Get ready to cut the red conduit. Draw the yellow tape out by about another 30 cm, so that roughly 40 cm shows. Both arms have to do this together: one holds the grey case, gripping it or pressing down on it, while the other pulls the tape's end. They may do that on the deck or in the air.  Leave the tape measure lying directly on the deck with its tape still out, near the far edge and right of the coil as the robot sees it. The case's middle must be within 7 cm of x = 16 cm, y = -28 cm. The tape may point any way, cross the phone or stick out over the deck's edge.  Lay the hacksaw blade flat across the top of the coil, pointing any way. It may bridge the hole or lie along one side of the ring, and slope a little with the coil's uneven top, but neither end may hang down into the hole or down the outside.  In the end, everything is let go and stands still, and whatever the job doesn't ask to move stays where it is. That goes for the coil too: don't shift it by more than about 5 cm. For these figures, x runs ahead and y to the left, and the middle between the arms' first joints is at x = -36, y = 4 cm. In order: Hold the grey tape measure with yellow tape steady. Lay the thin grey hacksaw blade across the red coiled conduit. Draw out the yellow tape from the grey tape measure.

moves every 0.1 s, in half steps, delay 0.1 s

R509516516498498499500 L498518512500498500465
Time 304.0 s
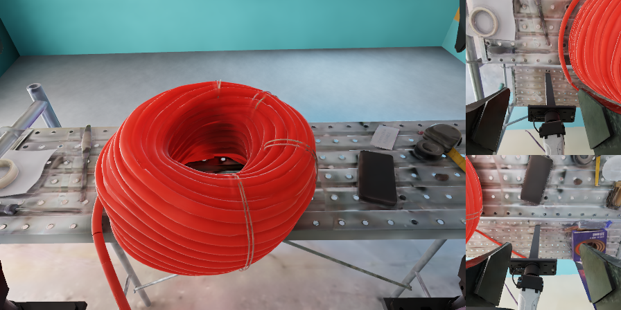C542 R589548353500589546600499501087 L402545353500587548600500501087

R518532530498496499500 L497534525500496500465
R529550547496492499500 L494554538500494500478
R535562560496490499500 L492558548504492501500
R536562569499486497500 L492560557507490503500
R525542554501486498500 L495538547510492502500
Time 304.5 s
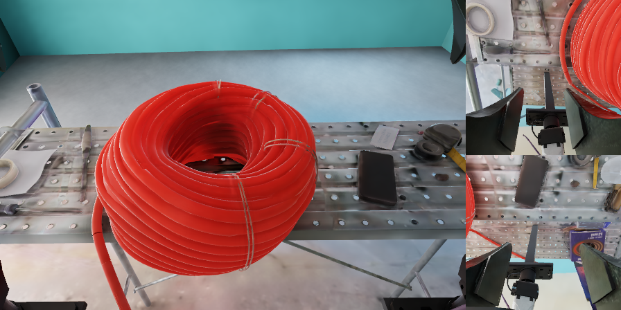C542 R594557360500591542600498503087 L401556358499590544600499504052

R525540554503486499500 L495538552510492502500
R526544557503486499500 L493544557510492502500
R532556563498486499500 L494564562506492502500
R526550550498488499500 L495552552504492501500
R526550550498486499500 L495550554506492502500
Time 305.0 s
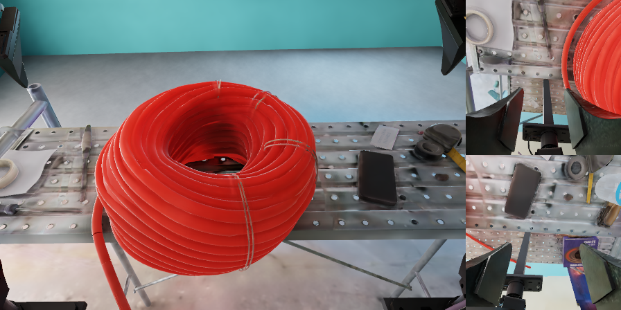C542 R599565369499591541600497508087 L400566364497589545600499508052

R527548553500486500500 L494550555508492501500
R532556561500486500500 L495562560506490502500
R526546550500488500500 L496552550504492501500
R527542553501488498500 L495552552506492502500
R530538556503486499500 L495554554507492503500
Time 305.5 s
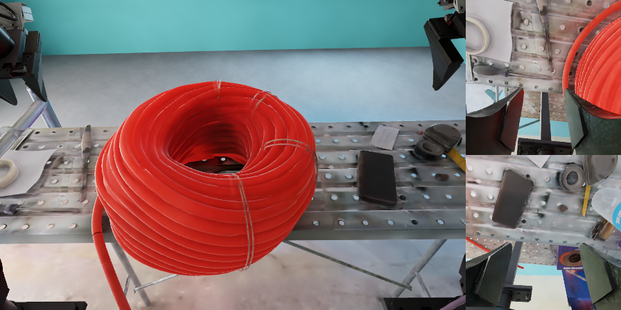C542 R604577378498593537599497514087 L398578373494589545599500513052

R537546565503486499500 L495566560506490502500
R531538554503488499500 L497554548504492501500
R532538551503488499500 L496554550504492501500
R533538553503486499500 L495554552506492502500
R541546562503484499500 L495566560506492502500
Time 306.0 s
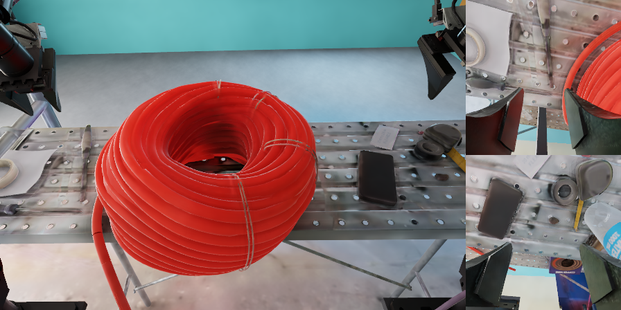C542 R610587387497594535598496519087 L397589382491588546598500518052

R534542547500488500500 L498558544504494501500
R533546542500488500500 L496558545504492501500
R535546543500486500500 L496556550504492501500
R544552553501486498500 L495566558504490501500
R536544541500488500500 L498554546504492501500
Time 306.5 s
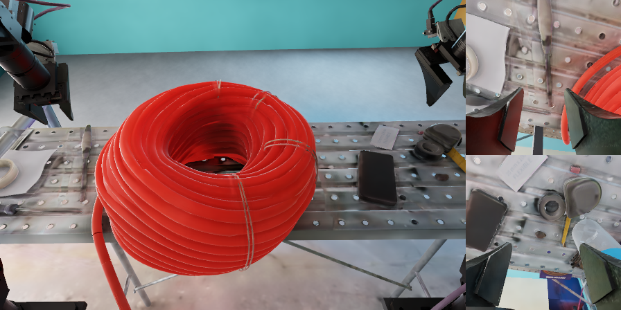C542 R617596395497594533597495524087 L396601388490589545598501522052

R536550535497488501500 L496544550506492502500
R536548535497486501500 L497536554507492503500
R539550538497486501500 L496544556507492503500
R530548522495488502500 L498534551507494503500
R522546510492490504500 L497518548510494502500
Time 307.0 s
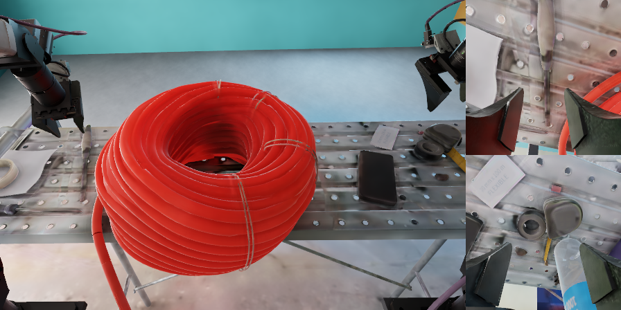C542 R626607404497594534595492530087 L395616394487590541596501526052

R517536506494490504500 L497506548510496502500
R517530506494490504500 L498504546510496502500
R513532500493492506500 L498506540507496503500
R508530495492492505500 L498506533506496502500
R504528491491494507500 L499502532506498502500
